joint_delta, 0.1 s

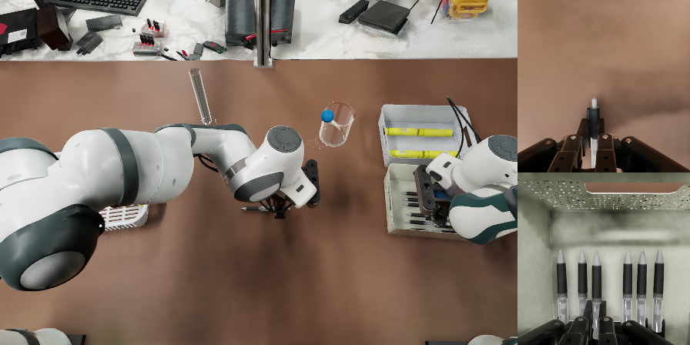R joints -14 9 20 -159 -14 167 -67, 373 -459 27, 0 0 -100, 100 -8 0, 9. L joints -50 45 -7 -93 8 138 30, 399 -36 16, 0 0 -100, -100 -2 0, 14. Camera 8 -1 937, 48 2 -88, 2 -100 -2

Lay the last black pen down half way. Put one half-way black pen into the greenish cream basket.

R500500500500500500500510 L500500500499500499500534
